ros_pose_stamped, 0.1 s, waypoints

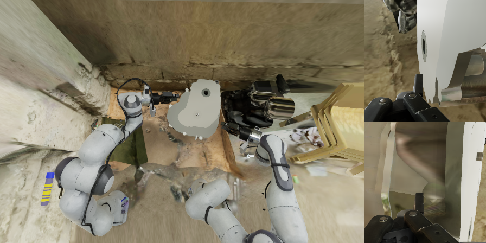R 381 -471 297, 56 77 -32, 17 28 95, 66. L 593 -216 312, 1 -98 -20, 6 20 -98, 63. Camera 180 -195 1236, 27 -4 -96, -13 -99 0
right_pose: {position: {x: 0.3808, y: -0.4707, z: 0.2970}, orientation: {x: 0.241, y: 0.777, z: 0.550, w: 0.187}}
right_gripper: {position: 0.0661}
left_pose: {position: {x: 0.5928, y: -0.2157, z: 0.3124}, orientation: {x: 0.021, y: 0.774, z: -0.632, w: 0.021}}
left_gripper: {position: 0.0626}

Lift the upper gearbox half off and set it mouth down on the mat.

right_pose: {position: {x: 0.3831, y: -0.4674, z: 0.3008}, orientation: {x: 0.236, y: 0.775, z: 0.556, w: 0.189}}
right_gripper: {position: 0.0664}
left_pose: {position: {x: 0.5925, y: -0.2167, z: 0.3133}, orientation: {x: 0.021, y: 0.772, z: -0.635, w: 0.011}}
left_gripper: {position: 0.0620}
